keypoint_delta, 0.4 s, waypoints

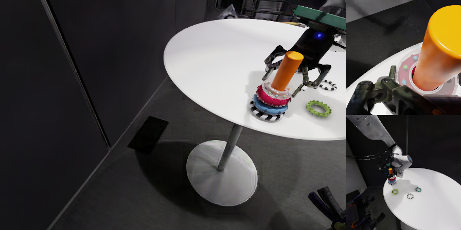R 294 323 407, -55 71 -44, -62 0 78, 86. Camera 414, 0 73 69, 100 -1 0

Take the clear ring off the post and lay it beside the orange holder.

R500441500474499532524499468
